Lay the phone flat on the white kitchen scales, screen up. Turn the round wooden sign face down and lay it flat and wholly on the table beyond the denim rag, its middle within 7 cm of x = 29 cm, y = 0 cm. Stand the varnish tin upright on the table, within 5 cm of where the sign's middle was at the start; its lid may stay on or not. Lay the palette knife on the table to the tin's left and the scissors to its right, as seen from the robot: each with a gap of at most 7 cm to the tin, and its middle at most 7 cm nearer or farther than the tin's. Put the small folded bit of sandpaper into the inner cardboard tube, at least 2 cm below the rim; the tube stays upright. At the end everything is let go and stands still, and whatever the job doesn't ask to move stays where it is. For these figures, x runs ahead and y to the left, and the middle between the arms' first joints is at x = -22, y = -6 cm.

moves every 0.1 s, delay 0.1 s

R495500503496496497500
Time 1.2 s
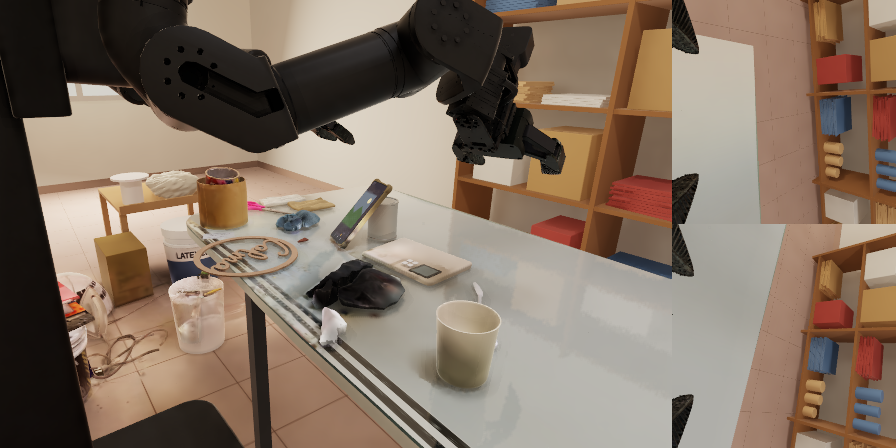C519 R571537436550555567580501440095e460500363 L506546558571560537548497412095e393501487

R489500506491493494500
R480499511485487489500
R474499515481484485500e512487458
R468500518476480482500e521482453
R463502518472477481500
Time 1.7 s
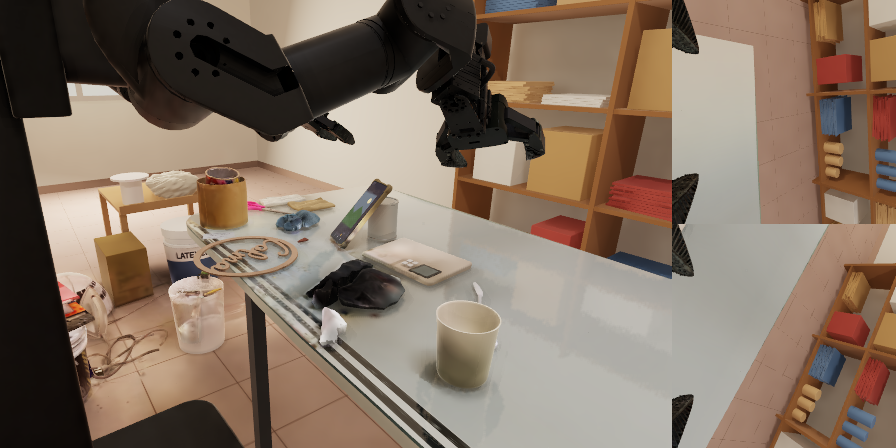C519 R562537441549563561587469462095e465497353 L506546558571560537548497412095e393501487

R461501521472476481500
R461501522473475481500
R462501523473474481500
R462502523473475481500
R462504524473474482500
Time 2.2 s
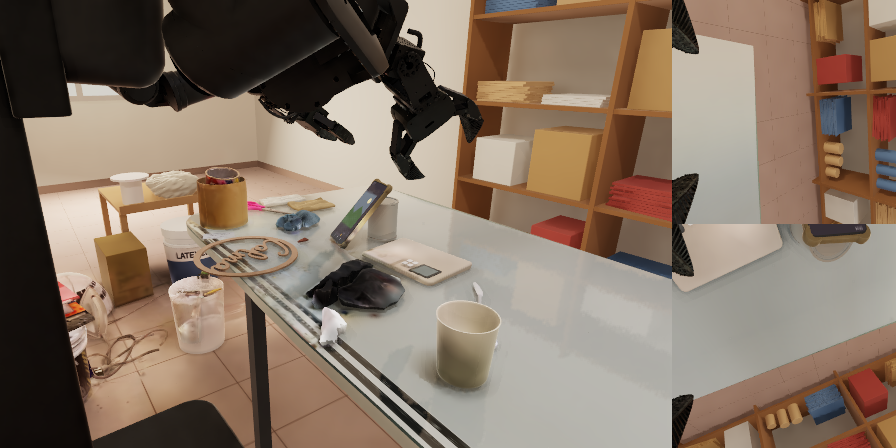C519 R544538450550573547573435522095e483489346 L506546558571560537548497412095e393501487

R462506525473473483500
R464509524473473484500
R463512526473473485500
R462515526473473487500
R461517527473473488500
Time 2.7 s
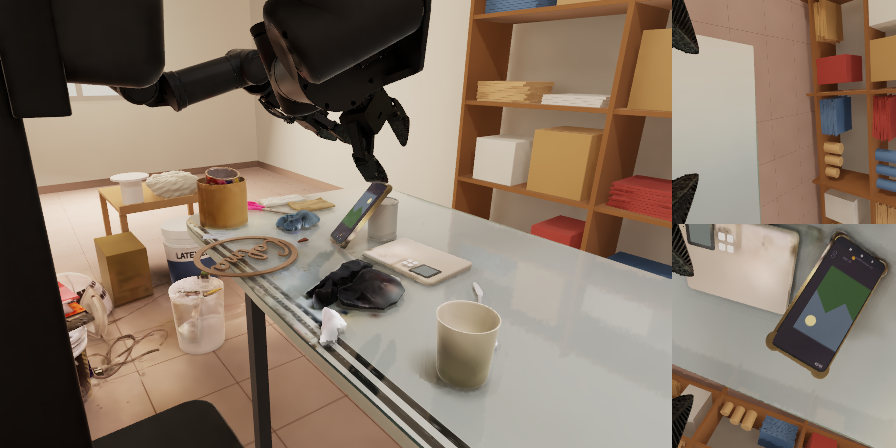C519 R523544460551579533531447579095e497487359 L506546558571560537548497412095e393501487

R462518527474473489500
R461519527474473490500
R467516524477477491500
R471513523480480492500
R480509517486485494500
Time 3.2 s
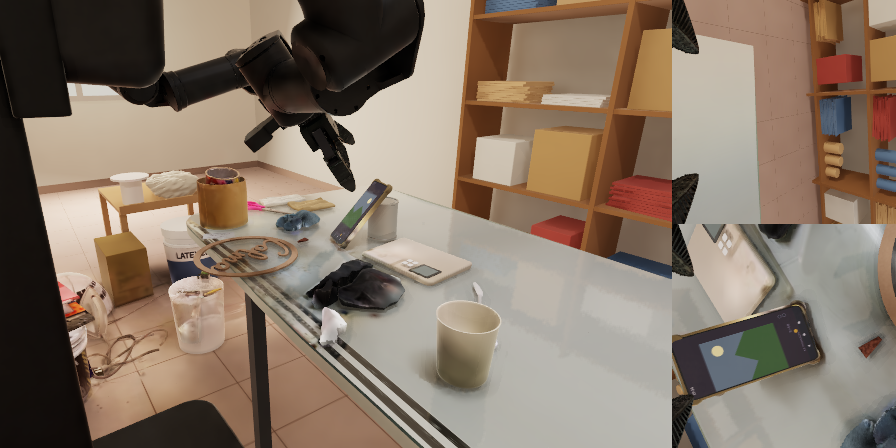C519 R505554470553582519485487598095e499489377 L506546558571560537548497412095e393501487

R485506513491490496500
R494503506495495498500
R497501503
hold
hold
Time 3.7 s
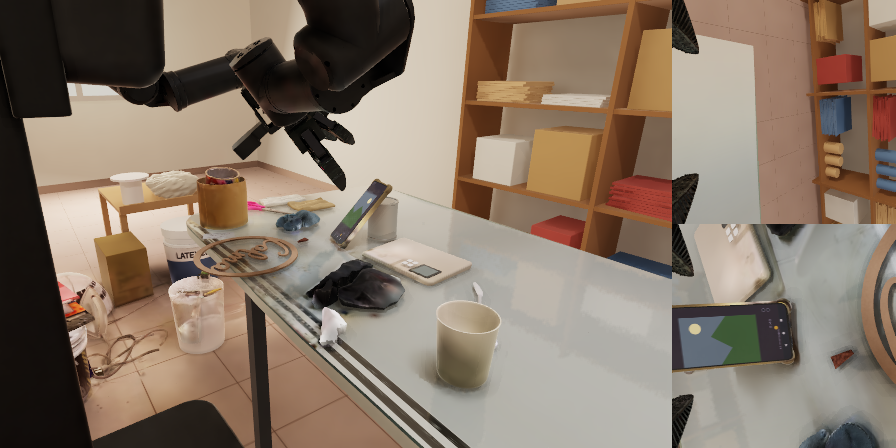C519 R501555474555582518475496597095e499488385 L506546558571560537548497412095e393501487

hold
R506508501500497500500
R511516502500494500500
R517522500499494499500
R518523501499494500500
R516520502500496500500
R515516502
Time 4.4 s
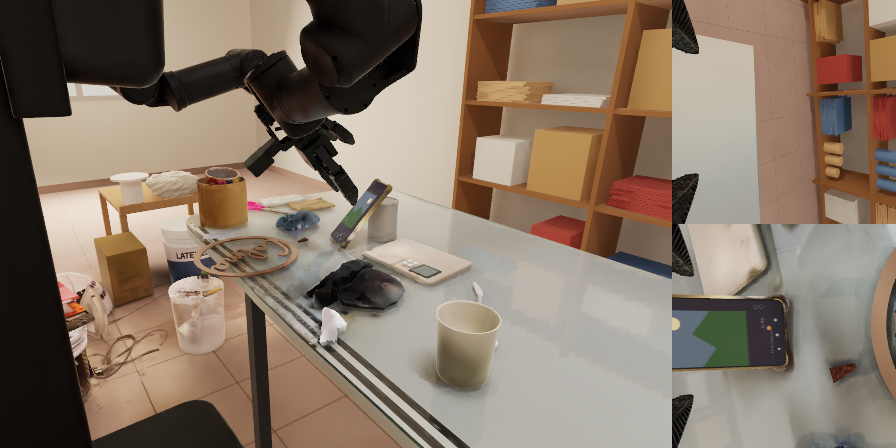C519 R507565476552582523465495594095e500488383 L506546558571560537548497412095e393501487

R510513502
R507510502
R503506502
R502504501
R500502501500500500463
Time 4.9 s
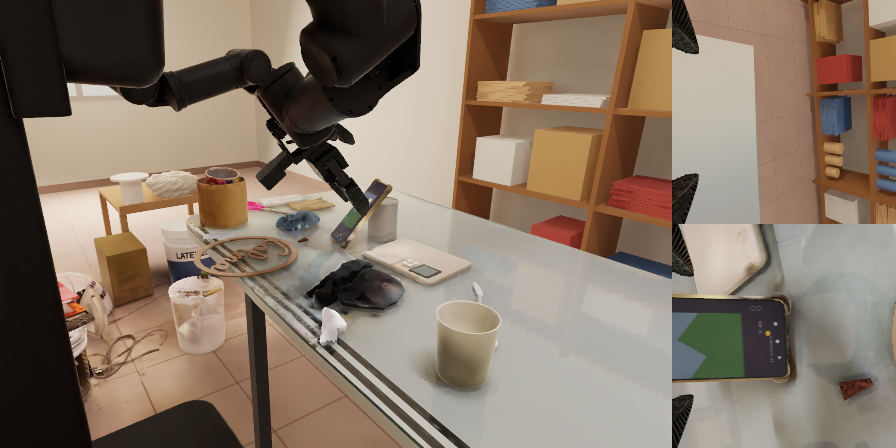C519 R510569476552582523465496594095e500488384 L506546558571560537548497412095e393501487

R500500500500500500463
R499500501500500500467
R500501499500500500482
R500501499500500500483
R500501499500500500482
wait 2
R495487498
R491473496
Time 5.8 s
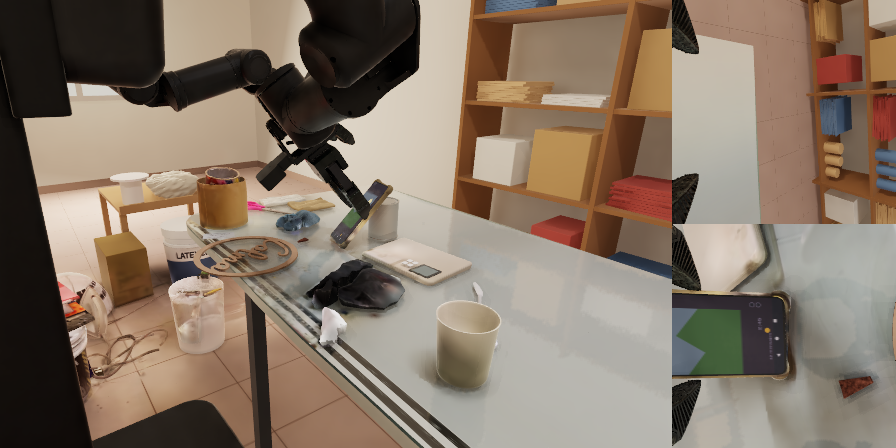C519 R510568475553582522466497594076e501487384 L506546558571560537548497412095e393501487

R489466499
R492466501
R496479502
R500490504
R502496503
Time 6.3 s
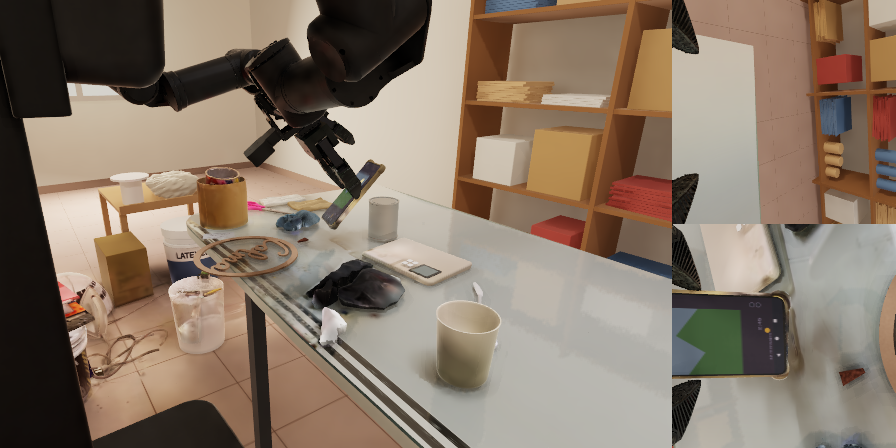C519 R506558474552582523465496594076e503486381 L506546558571560537548497412095e393501487

R501496503
R500497502
R500498502
hold
hold
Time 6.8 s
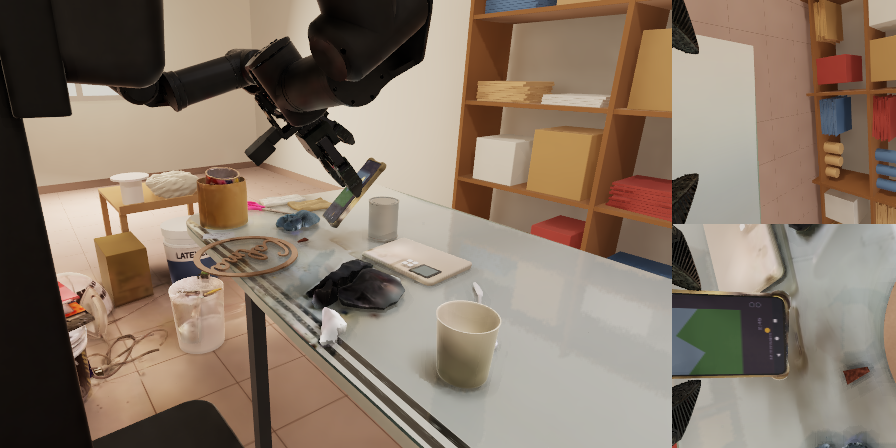C519 R506557475553582523465496594076e503486381 L506546558571560537548497412095e393501487

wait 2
R503500496501504504490
R507500493502509507490
R513498488503516512490
R515498484504519515490
R520497482505522516490
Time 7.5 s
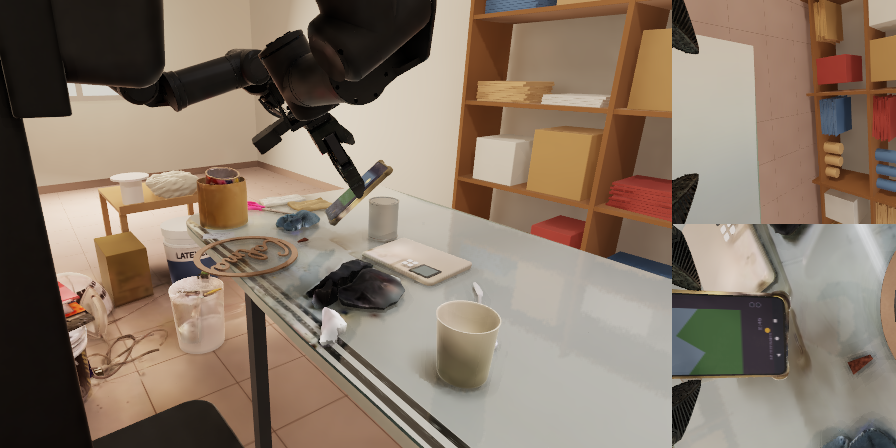C519 R510556471543589517485488598076e503486378 L506546558571560537548497412095e393501487

R520499481505523517490
R520501482505523517490
R520502481505523517490
R521506480505523517490
R523509479505523517490
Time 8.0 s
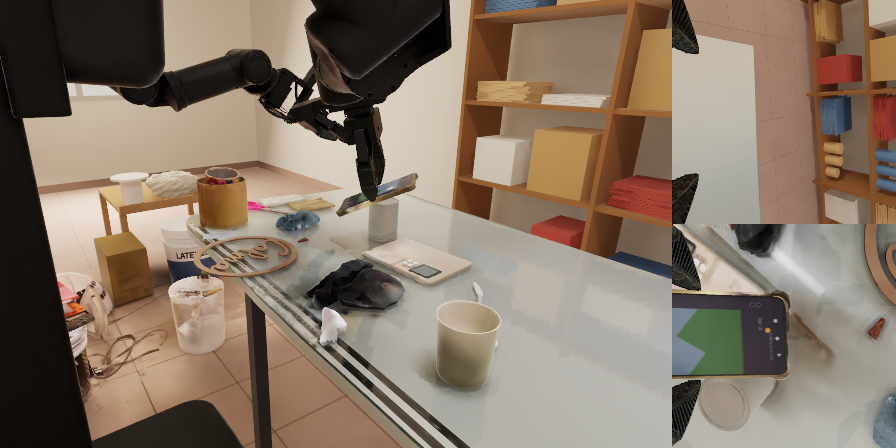C519 R519557463518597513530482594076e503485370 L506546558571560537548497412095e393501487

R524514477504524517490
R525518476504524517490
R524522476504524517490
R525525475504524517490
R520531480503519513490
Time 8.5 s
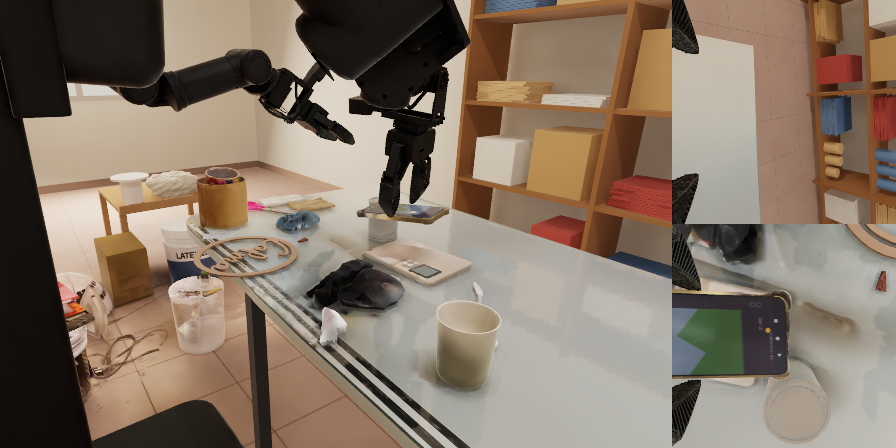C519 R529565453493598519569491572076e501486365 L506546558571560537548497412095e393501487

R515537484502514510490
R504534492501507506490
R502527496499503502490
R498518500
R499513500
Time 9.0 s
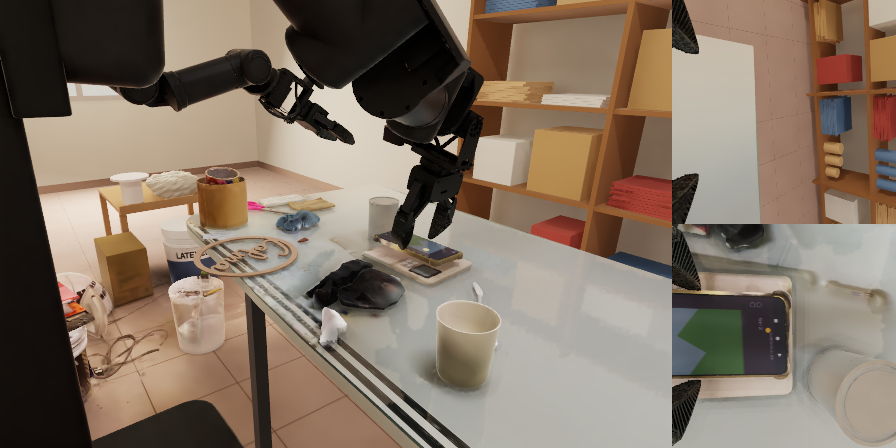C519 R533579449487597521578497563076e499487366 L506546558571560537548497412095e393501487

R500507500
R500503500
hold
hold
R500501500500500500519 L493498490501503501500
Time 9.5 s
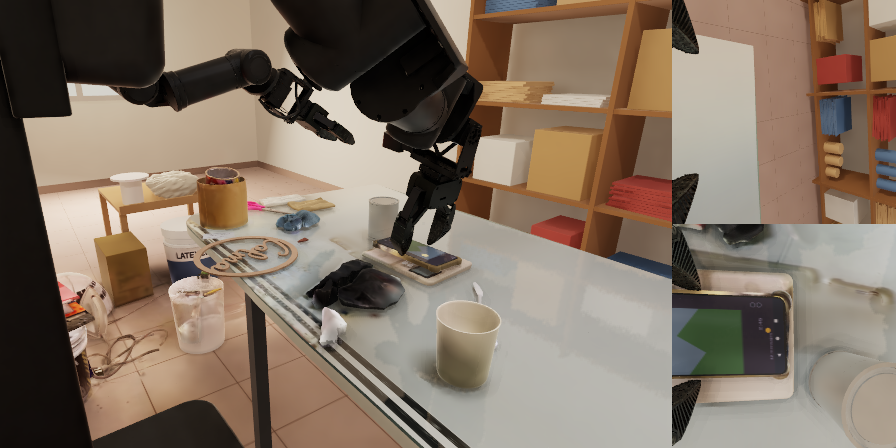C519 R533581449487597521578497563076e499488367 L506546558571560537548497412095e390501487

R500501500500500500519 L485496481503507502500
R500501499500500500517 L473494467505512503493e453497505
R499501499500500500509 L465494457506516504493e441493507
R499489499 L458494449508518505489
R499476499 L456493443508520505491
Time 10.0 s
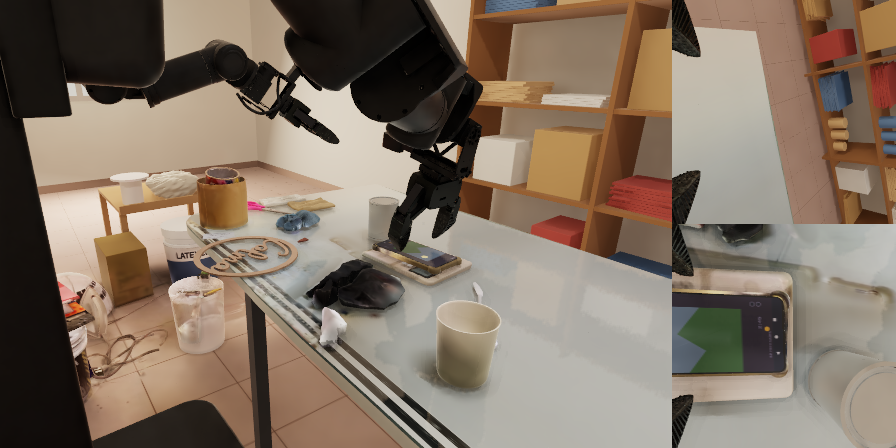C519 R533580449487597521578497563095e499488367 L493541542575560527529507404089e371498488

R499458507501502500500 L455492441507520505489
R497448514501505500500 L454492442507520505492
R489454537503512502500 L454492442508520505490
R483464554505518503500 L453492443508520505493
R477472561506518504500 L453494442508520505490
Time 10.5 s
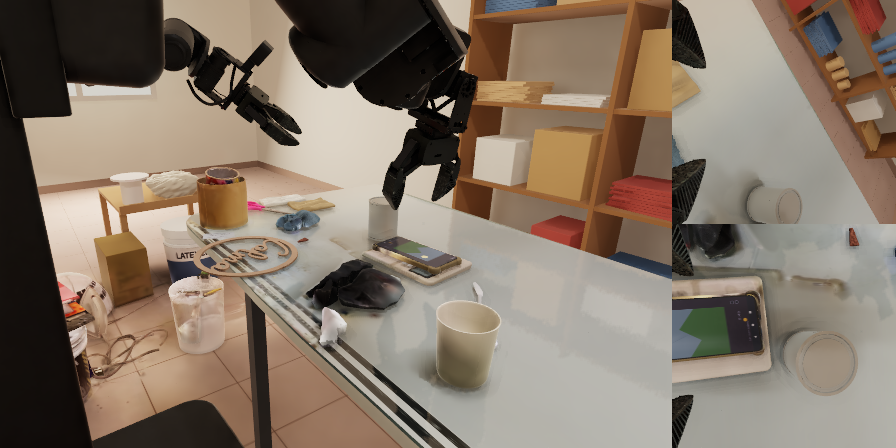C519 R530560460489596525588498548095e499488371 L472536513577563509493522403075e343483491

R477476558505516504500 L452496442509520504493
R483483544504512503500 L451501442512521503489
R487488532503508502500 L449506443514521501492
R495495515501505501500 L449515445516520499488
R498497506 L448521448518519497492
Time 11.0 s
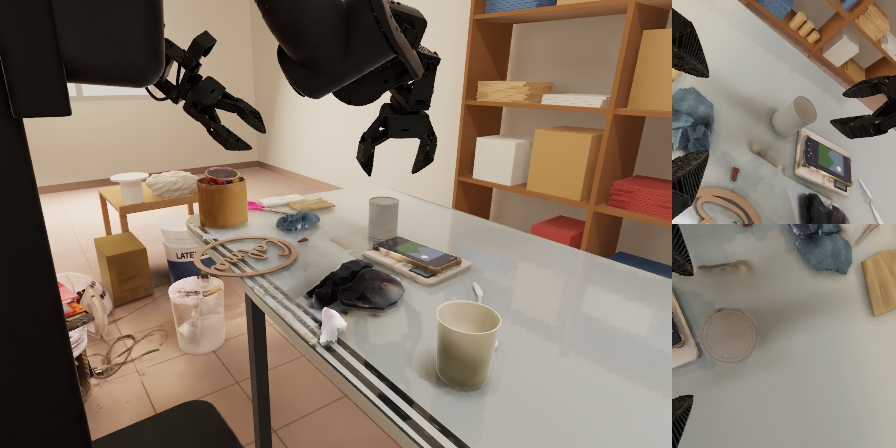C519 R522553479490594533595500530095e495491386 L451534488579562500462548421061e325459495

L450529452519518496489
L454532457519517494493
Re506496498 L459535465520515491490
Re507496497 L462536470520514490493
R502499500 L466537474521513489491
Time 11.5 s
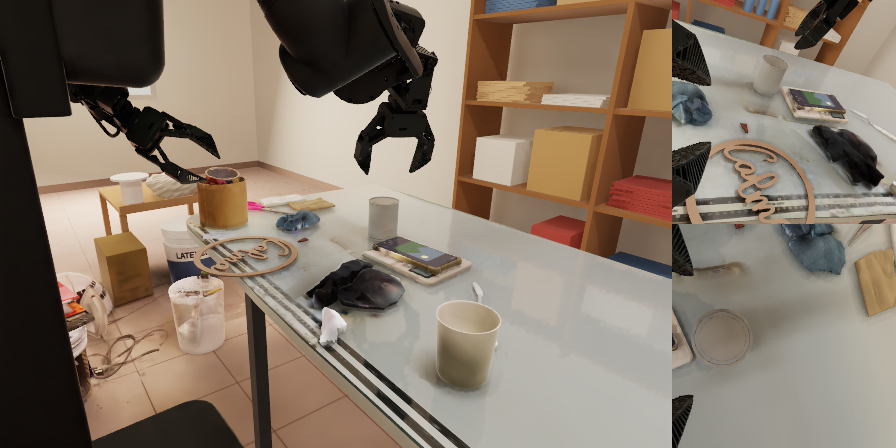C519 R522553479490594533596500529095e495491387 L432547470587549498455579459048e322453495

L468536476521513488494
L470535478520512489492
L473532480519511490494
L480525486514508492494
L486519491510505495500
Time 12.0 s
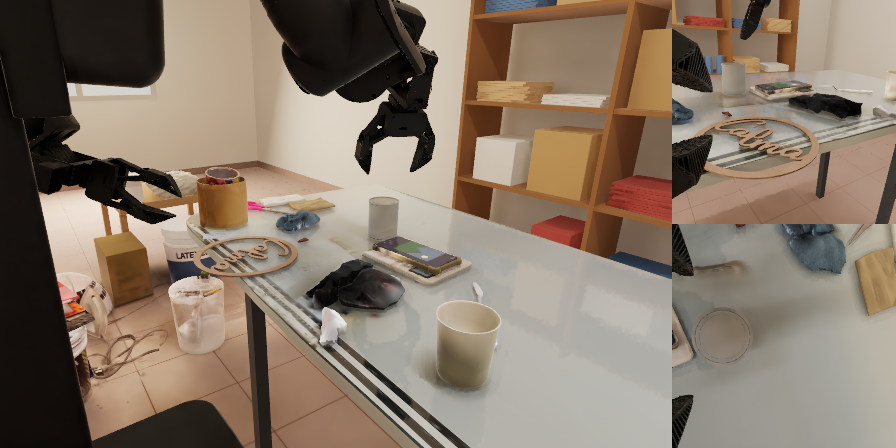C519 R522553479490594533596500529095e496490387 L418562459595532492468595498038e323463484

L494510497505502498500
Re505497498 L498504498
Re505497498
R502499499
hold
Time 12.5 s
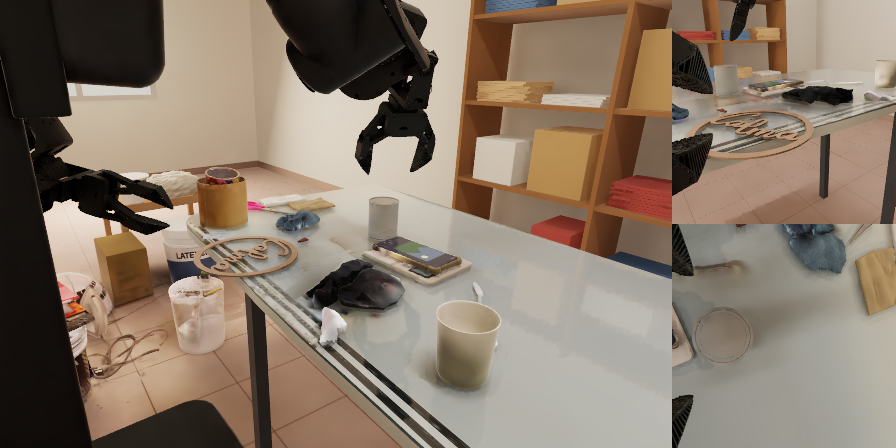C519 R523553479491594533596499529095e497490386 L417564458595530492470595502037e324466481

hold
hold
hold
hold
hold
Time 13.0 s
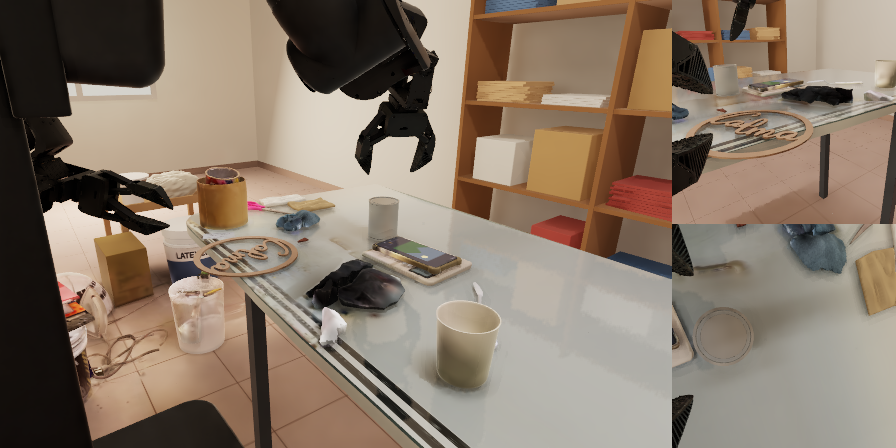C519 R522553479490594533596500529095e497490387 L417564458595530492470595502037e326469479

R500510502 L503513499500500493500
R499521504 L506526498499500487500
R496531505 L510542499499500483500
R495535506 L514547501499500480500
R495532506 L524538501500500487495
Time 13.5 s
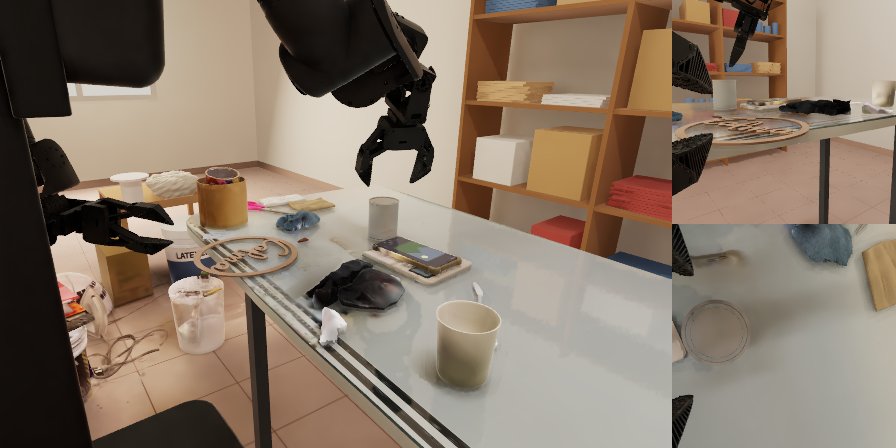C519 R522563481491594533596499529095e494491389 L418576456599507492493600500037e338483472

R495528507 L532525501500501492495e561539488
R496522507e500498508 L530511500500500496500
R496518506e503497506 L523504501
R501510503 L512501500
R500505501 L506499500
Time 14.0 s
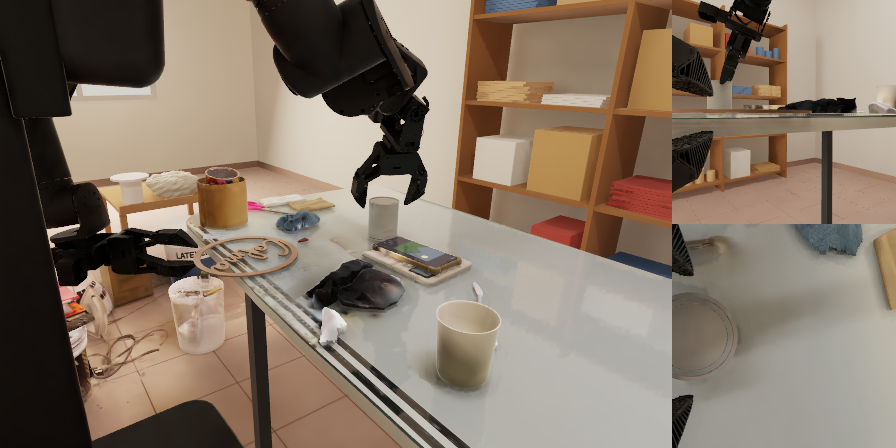C519 R521573484490594533596500529095e493491392 L430582456600500492500600500032e356497467

R499502501500499500460 L502500500500501500468
R499501500500499500460 L502500500500501500468
R499501500500500500460 L501500501501500500476
R500501500500500500474e507496498 L500500501501500500495
R499501500500500501486e507496498
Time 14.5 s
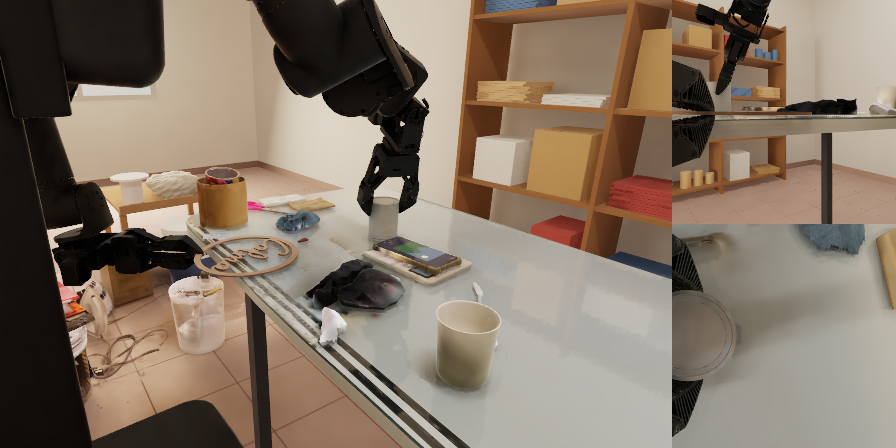C519 R521573485490594533596500529066e493491392 L430582456600499491501600500003e355496468

R501500498499500500485
R501501498500500500485 L500492500
L500482500
R499487500 L498470500
R499472499 L498464500
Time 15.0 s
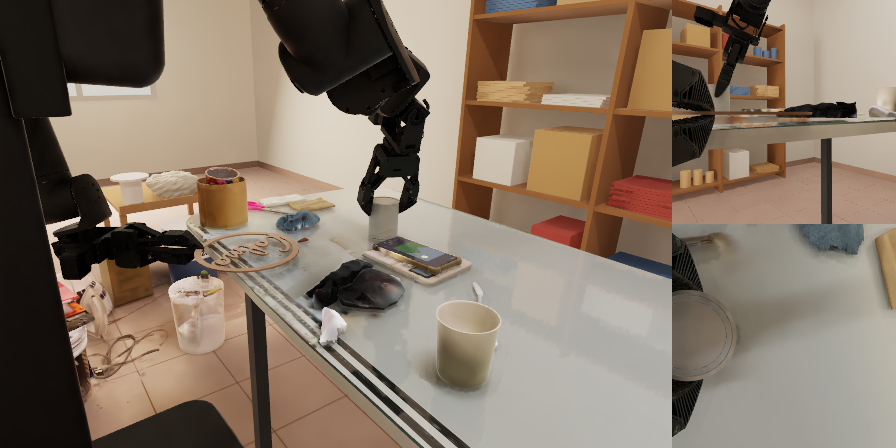C519 R520572483489594532596501529066e495490392 L431576456600501491499600501003e349493469

R502464504 L498469500
R503466505 L499477499e482485511
R502480503e512492499 L500488500e492493508
R502491503e508494500 L500494498
R503497501
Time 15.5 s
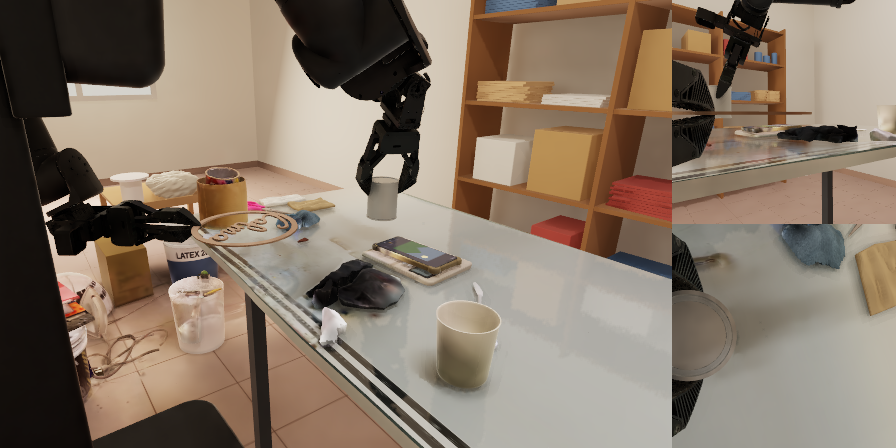C519 R520561484489594533596501529066e498488390 L430567456600500491500600500003e340486473

R502497502
R501497502
R501497503
R501498502
hold
hold
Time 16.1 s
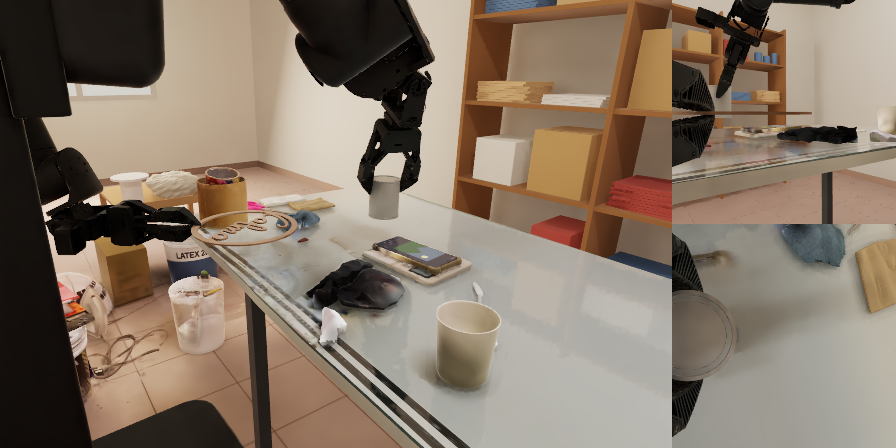C519 R521561484490594533596500530066e499488388 L430567456600500491500600500003e338484474

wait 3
R495500489 L501492502494499502498
R491500477500498500490 L503484504487497504498
R487502465 L505472507479495507498
R486503460499498500490 L508463509473494509498
R484503459499498500490 L514459513468494509498
R484503459499498501490 L520461518466493510498
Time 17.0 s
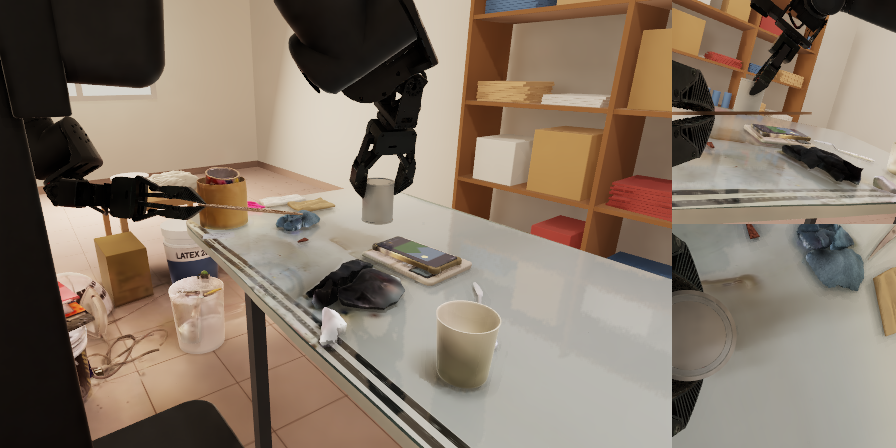C519 R515560470489594533594499533066e498489375 L434555461599512499489591459003e330474482

R480503462499497501490 L526465524466493510498
R477502464499497500490 L530468526465493509498
R472502470499497500490 L533472528466493509498
R469502474 L535473529467493510498
R465503481499498501490 L537477530466492509498
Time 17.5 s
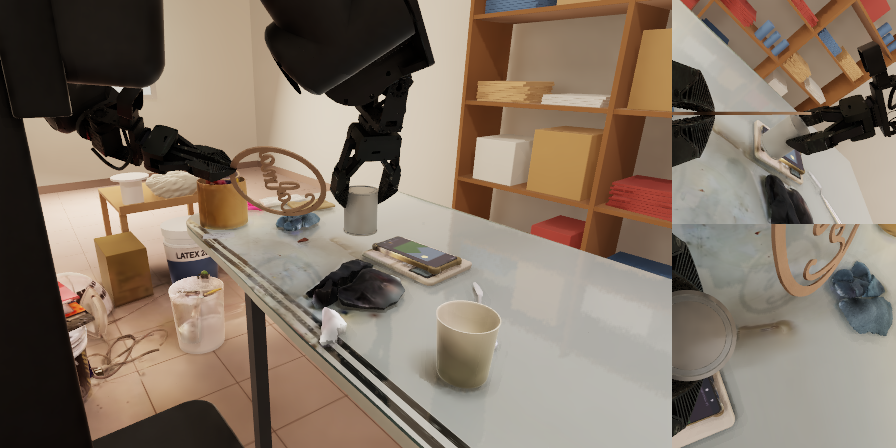C519 R504560455488594532593499537066e494489360 L448542475595533500485543411003e327464495

R462503486499497501490 L538480530466491508498
R462502492500497501490 L539485531467490508498
R461501496 L541486532468490507498
R461501500500498501490 L543490532468489507498
R460501504500497501490 L545492534468488506498
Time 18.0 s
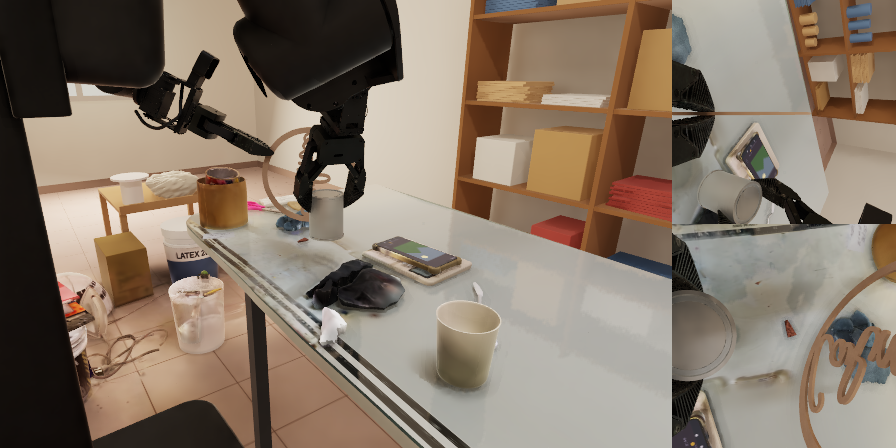C519 R487561451487594531591500541066e488491356 L466538489588547491502478402003e334468502

R461501506 L546494534468487506498
R461500506500498501490e482511511 L546499537469486507498
R461499507500497501490e481511511 L547501538469486506498
R459501506500497501490 L547503539469485506498
R459508506 L546506539468484507498
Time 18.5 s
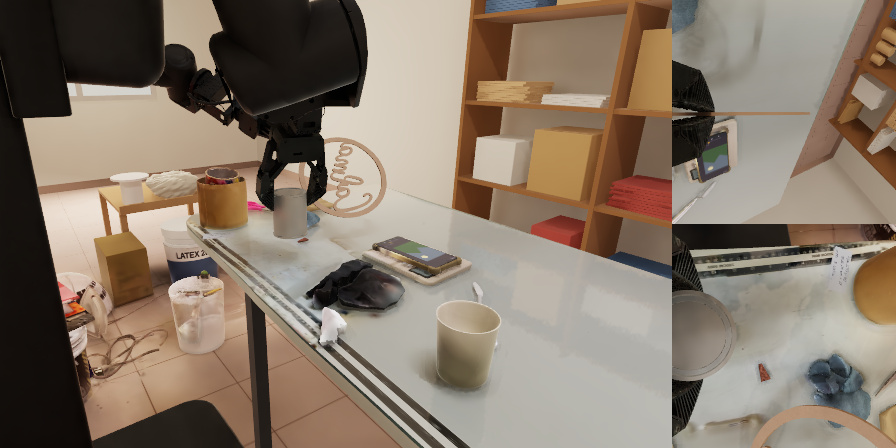C519 R469561454486594531590499544066e481495360 L486540502584551481529429436003e351483504

R461513506500498501490 L547506537468485507498
R474523502 L542512533471487507498
R488530500 L538518529474488506498
R498527497e476504493 L524527519484492504498
R497519496e479503495 L513532510493496502498
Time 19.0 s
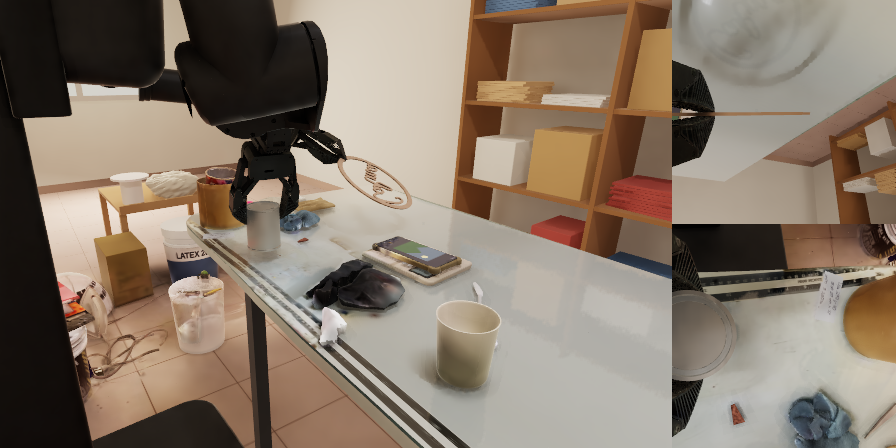C519 R460570456485594531589498546066e473498362 L503549516583550475547414483003e374492506

R495510497 L505530503
R497504498 L503526501
L502514500500500500514
L502505500500500501508
L500505501501500502512
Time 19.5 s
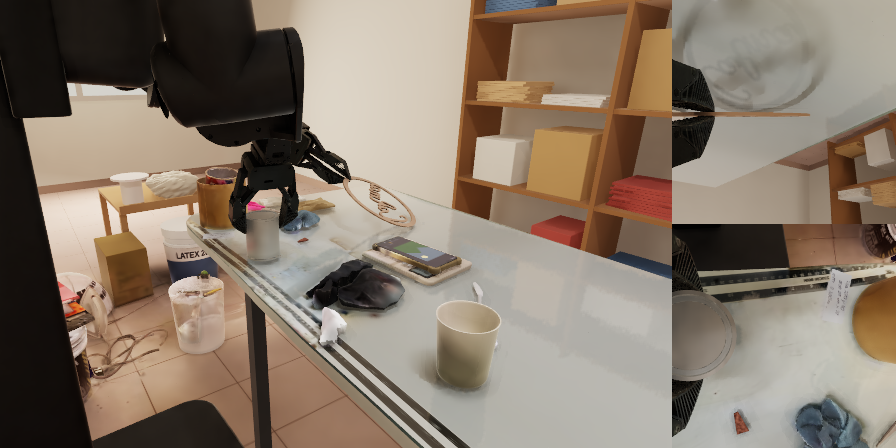C519 R459573455485594531589500546066e469499360 L504559517582551475549414485010e381493506

L499509501501499503507
Re492501499 L498514501501499504515
Re491501498 L497517501501500505513
R497501499 L496521502502500506510
L497522503502500506505
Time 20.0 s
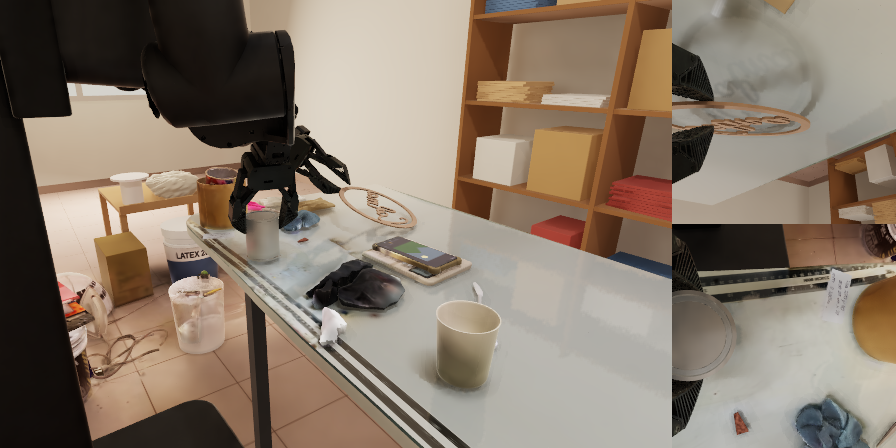C519 R459573455484594531589500546066e467499360 L502566517578558476555418483026e383494506

L497523501502500506500
L497522502502500505500
L499518501501499504500
L500515501501499504500
L501508501
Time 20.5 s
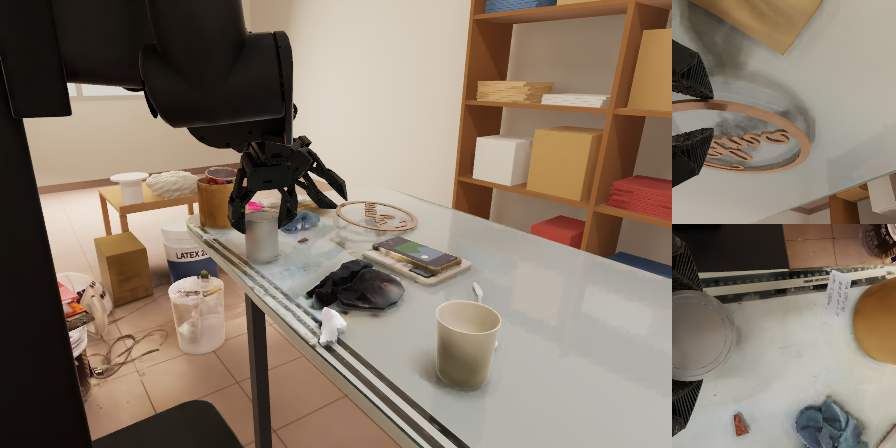C519 R459573455485594531589500546066e467499360 L500576518572565478563424481027e386494506

L501502501
hold
hold
hold
R500500500500500500525 L494495503
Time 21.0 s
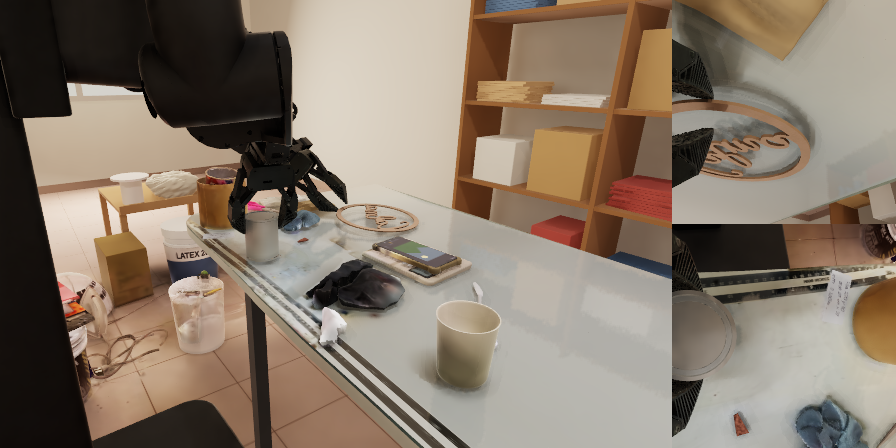C519 R459573455485594531589500546066e467499360 L500577518572566478563425481027e386494506

R500500500500500500525 L487490505
R500500499500500500522 L482483507
R500501499500500500510 L481480507
R501488498 L485464505
R502474496 L489450504
